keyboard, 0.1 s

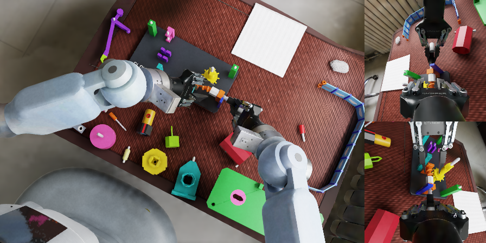R 140 1061 214, -23 77 60, 43 -48 77, 18. L 69 1026 240, 65 75 13, -42 49 -77, 35. Camera 1118, 0 99 15, 100 0 0

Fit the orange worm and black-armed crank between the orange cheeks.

R> a1 x18
